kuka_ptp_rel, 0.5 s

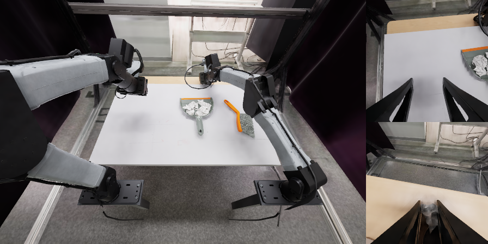R joints 21 166 144 -22 6 7, 660 -74 -8, 71 16 -69, 21 -98 -1, 31. L joints -10 85 61 -32 -3 -4, 375 250 146, 56 -5 -83, -9 -100 0, 57. Camera -83 65 553, 58 -1 -81, 0 -100 1

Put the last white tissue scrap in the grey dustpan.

R: PTP_REL {A1 -0.07, A2 -1.57, A3 -0.99, A4 0.60, A5 -0.04, A6 -0.05}
R: GRIP(20.9)
L: PTP_REL {A1 0.03, A2 0.51, A3 0.18, A4 0.06, A5 0.00, A6 0.01}
L: GRIP(58.3)
